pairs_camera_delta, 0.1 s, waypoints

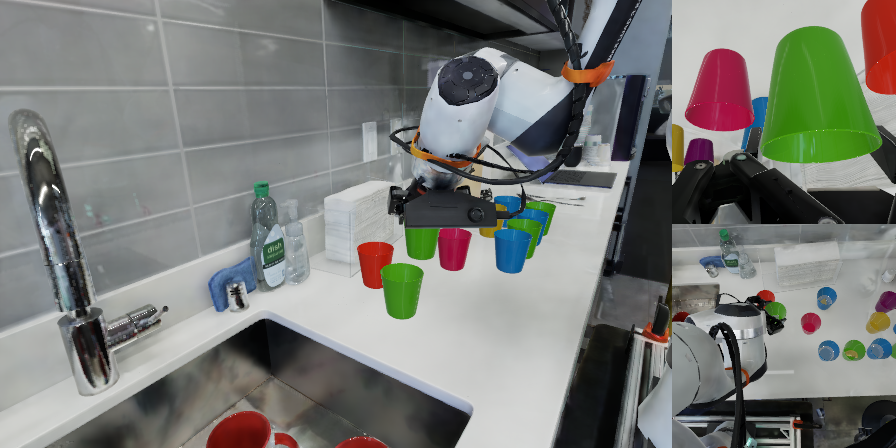R 171 -8 735, 5 48 88, -100 1 5, 77. Camera 375, -4 -95 -31

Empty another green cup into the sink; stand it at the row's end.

position x=-22 y=-12 z=-88 rotation rx=-9.6 ry=+2.1 rz=+2.3 grip=-41
